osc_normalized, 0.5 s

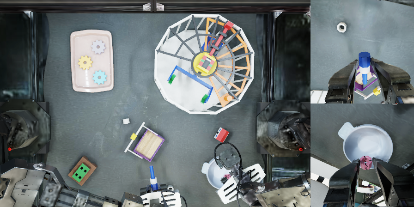R -154 -248 105, -9 12 -99, 50 -85 -15, 21. L -187 -5 101, 0 1 -100, -17 99 1, 22. Camera 113 0 897, -3 -1 -100, 0 -100 1

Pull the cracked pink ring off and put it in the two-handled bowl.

[-0.001, 0.001, -0.002, -0.010, -0.006, 0.009, 0.64, 0.000, 0.000, 0.000, 0.000, 0.000, 0.000, 1.00]
